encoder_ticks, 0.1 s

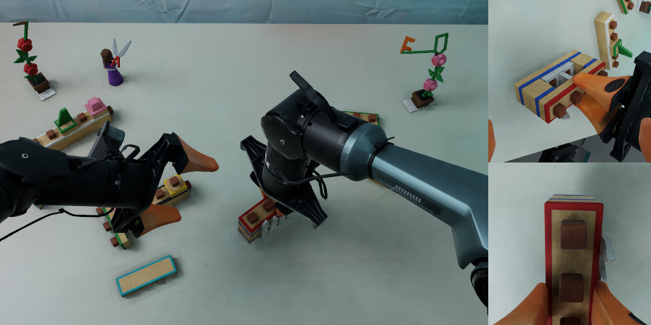R joints 40 102 -71 1 63 93, 253 -75 105, 2 0 -100, -79 -61 -2, 31. L joints -23 78 -41 -66 43 -7, 238 59 175, 22 -74 -64, 40 -53 75, 99. Camera -11 -3 706, 48 -3 -88, -2 -100 2
2508,3205,1238,2061,2768,3112,31,1789,2934,1576,1297,2543,1968,99

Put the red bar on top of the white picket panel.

2531,3188,1228,2059,2790,2994,0,1832,2870,1542,1441,2562,1954,100
